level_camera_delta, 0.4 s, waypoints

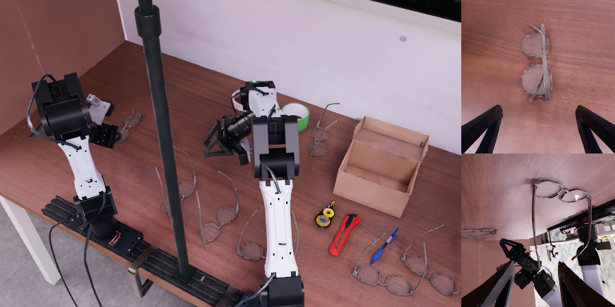R -64 889 882, -80 60 -9, 1 -14 -99, 45. L -374 961 1017, 28 71 65, 93 -1 -38, 76. Camera 1021, 0 72 70, 100 0 0

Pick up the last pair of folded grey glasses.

R512489506504501500500 L499509509499498500500
